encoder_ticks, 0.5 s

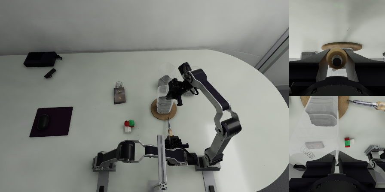R joints 20 103 92 -67 -34 -69, 316 -70 218, -4 59 -81, -100 -5 0, 3. L joints -90 125 81 -47 -52 -91, 141 -95 62, 79 1 -61, -1 100 0, 24. Camera -127 41 989, 51 2 -86, 0 -100 -2
2271,3217,3097,1281,1658,1260,3,1022,3476,2973,1518,1453,1017,24

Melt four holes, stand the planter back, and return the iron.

2270,3217,3148,1235,1656,1260,0,1022,3476,2973,1518,1453,1017,0
